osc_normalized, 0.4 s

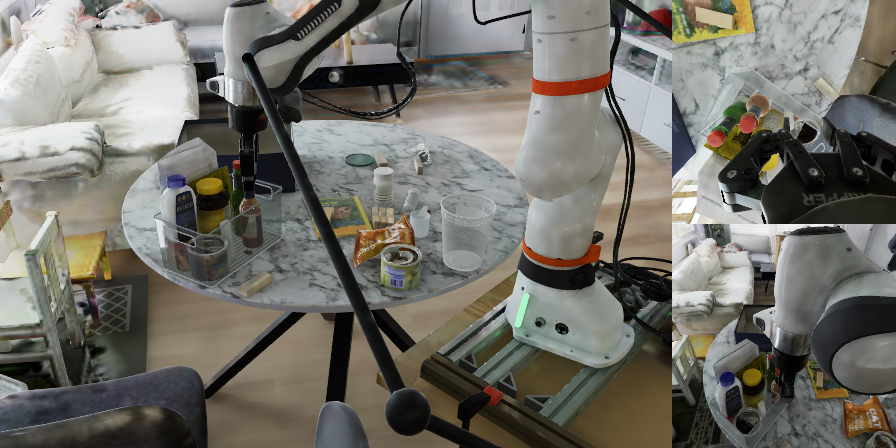R 531 256 201, 5 3 -100, -74 67 -2, 47. Camera -421 947 751, 62 -61 -49, -70 -71 -1

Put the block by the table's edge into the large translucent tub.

[-0.191, 0.094, -0.178, 0.029, -0.043, 0.339, -0.04]
